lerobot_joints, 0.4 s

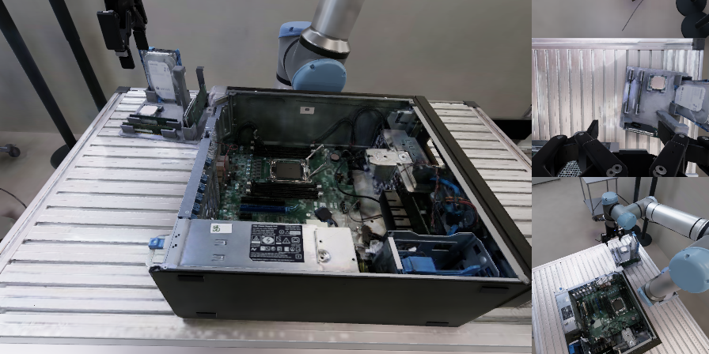R joints 9 -102 117 -104 -90 -171, 192 -363 215, -1 0 -100, -100 1 1, 88. Camera 767 -107 468, -69 3 -72, 0 100 4
{"j1.pos": 8.7, "j2.pos": -102.2, "j3.pos": 117.2, "j4.pos": -104.2, "j5.pos": -89.8, "j6.pos": -170.8, "grip.pos": 100}

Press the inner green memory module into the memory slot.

{"j1.pos": 7.7, "j2.pos": -102.1, "j3.pos": 117.4, "j4.pos": -104.6, "j5.pos": -89.7, "j6.pos": -171.9, "grip.pos": 100}
